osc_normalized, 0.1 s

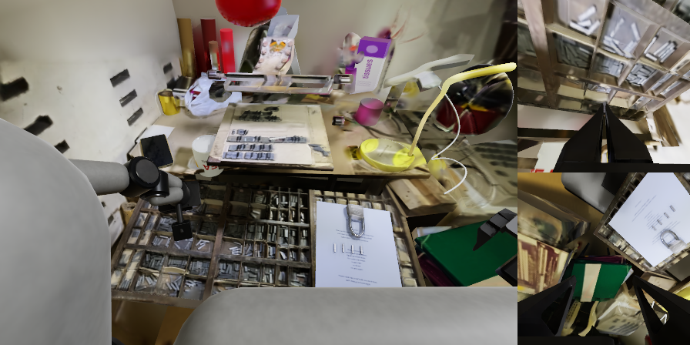R 220 -364 122, 0 -1 -100, 87 49 0, 89. L 462 271 -23, 38 10 -92, -23 97 1, 3. Base. Camera 64 61 522, 69 0 -72, 0 -100 0

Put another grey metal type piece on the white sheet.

[0.000, 0.000, 0.000, 0.000, 0.000, 0.000, -0.99, -0.043, -0.165, -0.006, 0.005, 0.006, -0.035, 1.00, 0.000, 0.000, 0.000]
